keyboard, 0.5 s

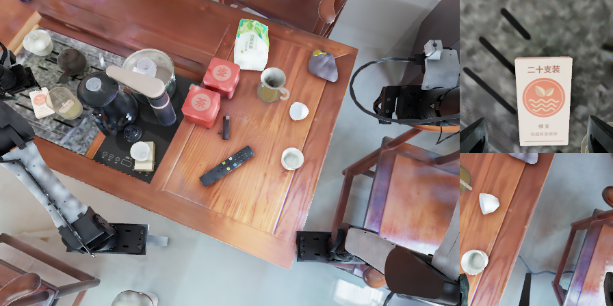R 352 503 266, 2 88 47, 100 -2 -2, 98. L -627 789 458, -7 99 15, 90 0 43, 72. Camera 819, 1 95 31, 100 -1 0

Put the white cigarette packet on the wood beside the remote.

L> f1 x1
